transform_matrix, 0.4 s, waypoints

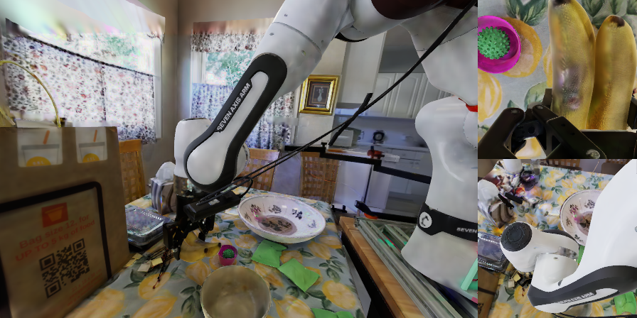R 600 35 61, 2 0 -100, 54 84 1, 70. Camera 413 462 414, 16 -97 -20, -98 -18 8
matrix: -0.841 0.541 0.016 0.600 0.542 0.841 -0.001 0.035 -0.014 0.008 -1.000 0.061; gripper: 0.070

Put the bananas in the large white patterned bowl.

matrix: -0.837 0.546 0.004 0.597 0.546 0.837 -0.001 0.034 -0.004 0.002 -1.000 0.071
